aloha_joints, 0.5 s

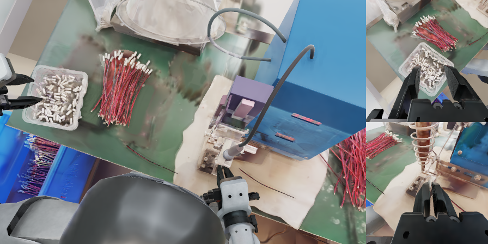R joints 41 -8 16 -35 -9 8 20, 165 -73 44, 80 41 -43, 46 -89 1, 4. L joints 38 78 39 8 -39 10 -72, 190 333 130, 45 -46 -77, -71 -71 1, 40. Camera 100 -7 712, 20 6 -98, 30 -95 0
[0.657, 1.367, 0.689, 0.141, -0.686, 0.178, -1.250, 0.49, 0.724, -0.132, 0.275, -0.619, -0.165, 0.142, 0.343, 0.05]

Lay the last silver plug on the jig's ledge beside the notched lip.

[0.657, 1.368, 0.689, 0.141, -0.686, 0.178, -1.250, 0.49, 0.718, -0.134, 0.276, -0.615, -0.163, 0.154, 0.342, 0.23]
